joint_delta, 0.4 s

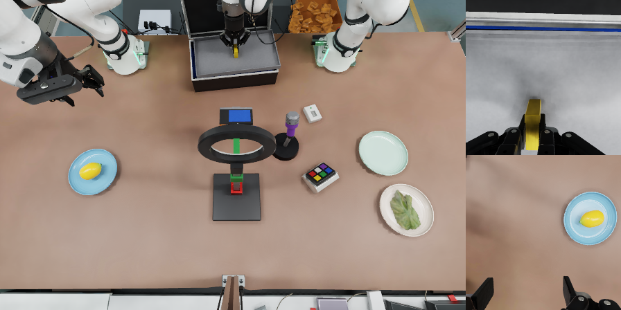R joints 26 -19 -11 -125 -3 106 -3, 441 -416 367, 0 0 -100, 35 -94 0, 84. L joints -63 8 -26 -133 15 137 73, 36 22 130, 12 3 -99, -11 99 2, 17. Camera 820 19 943, -33 -1 -94, 0 100 -1

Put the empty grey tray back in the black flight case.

R500500500500500500500499 L499515500518503503501483
